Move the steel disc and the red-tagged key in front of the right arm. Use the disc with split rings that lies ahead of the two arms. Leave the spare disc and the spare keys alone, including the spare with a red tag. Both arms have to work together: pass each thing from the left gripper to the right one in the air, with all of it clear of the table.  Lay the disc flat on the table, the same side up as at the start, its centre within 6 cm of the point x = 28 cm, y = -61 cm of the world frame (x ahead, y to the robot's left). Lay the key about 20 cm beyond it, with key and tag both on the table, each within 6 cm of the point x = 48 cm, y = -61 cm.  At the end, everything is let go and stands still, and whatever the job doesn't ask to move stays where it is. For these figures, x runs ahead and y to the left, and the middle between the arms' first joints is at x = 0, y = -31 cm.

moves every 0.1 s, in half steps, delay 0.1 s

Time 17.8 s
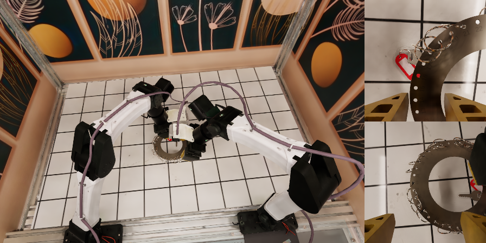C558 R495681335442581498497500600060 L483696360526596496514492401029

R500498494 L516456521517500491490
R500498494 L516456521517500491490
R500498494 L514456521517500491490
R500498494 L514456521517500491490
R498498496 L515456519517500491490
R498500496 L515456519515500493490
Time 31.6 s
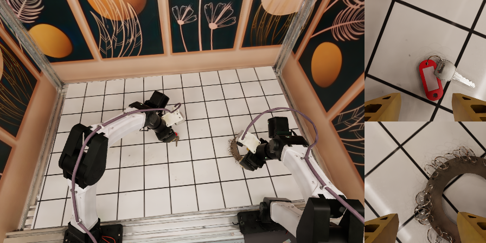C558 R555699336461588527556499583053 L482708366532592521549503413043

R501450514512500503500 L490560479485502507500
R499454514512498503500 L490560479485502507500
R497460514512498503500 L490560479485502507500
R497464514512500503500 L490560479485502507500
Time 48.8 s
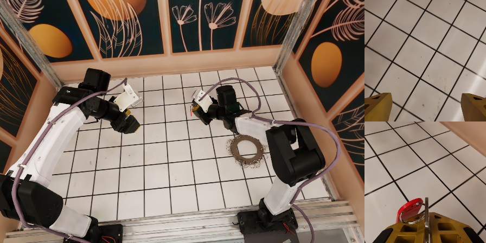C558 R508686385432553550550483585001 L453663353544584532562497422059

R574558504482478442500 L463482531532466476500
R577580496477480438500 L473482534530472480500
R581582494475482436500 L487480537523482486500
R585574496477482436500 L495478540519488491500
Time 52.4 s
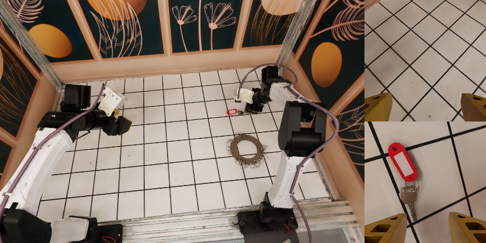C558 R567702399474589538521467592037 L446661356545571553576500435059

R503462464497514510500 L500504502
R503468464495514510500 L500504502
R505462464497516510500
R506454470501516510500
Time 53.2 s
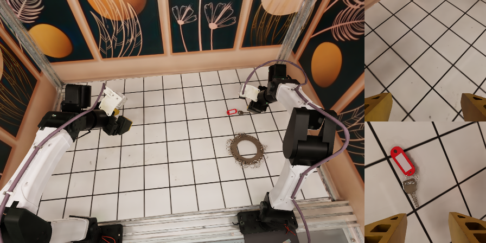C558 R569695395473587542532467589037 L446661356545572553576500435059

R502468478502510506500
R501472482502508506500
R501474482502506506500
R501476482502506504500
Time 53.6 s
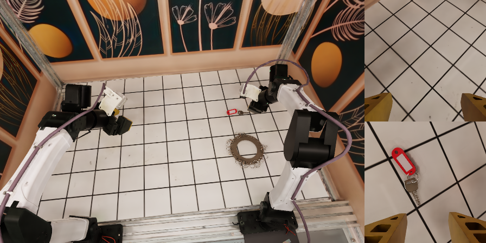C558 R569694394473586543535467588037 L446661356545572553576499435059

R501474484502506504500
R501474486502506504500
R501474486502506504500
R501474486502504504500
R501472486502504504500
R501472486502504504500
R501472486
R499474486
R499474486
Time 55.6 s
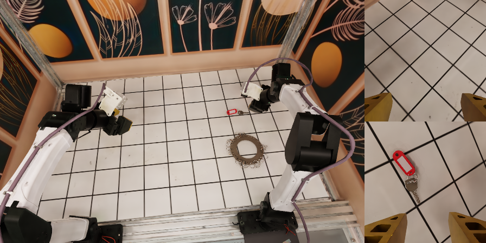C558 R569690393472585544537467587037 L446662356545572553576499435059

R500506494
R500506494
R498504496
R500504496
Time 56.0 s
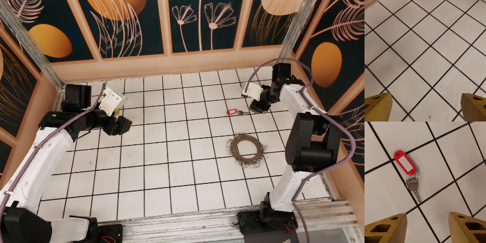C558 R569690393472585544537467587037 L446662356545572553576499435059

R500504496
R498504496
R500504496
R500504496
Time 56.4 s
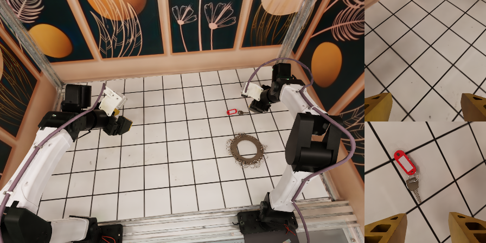C558 R569690393472585544537467587037 L446662356545572553576499435059

R500504498
R498504498
R500504498
R500504498
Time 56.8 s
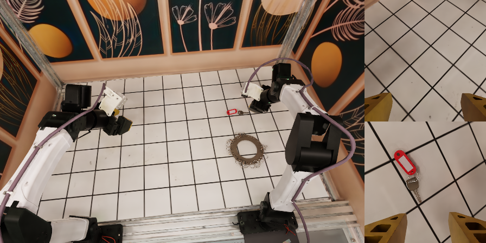C558 R569690393472585544537467587037 L446662356545572553576500436059

R500504498
R500504498
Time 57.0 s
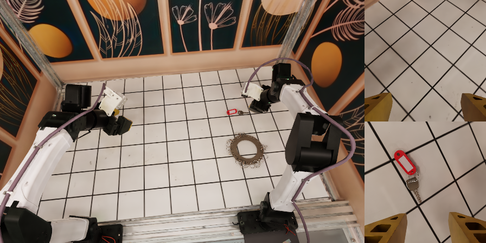C558 R569690393472585544537467587037 L446662356545572553576500436059

done
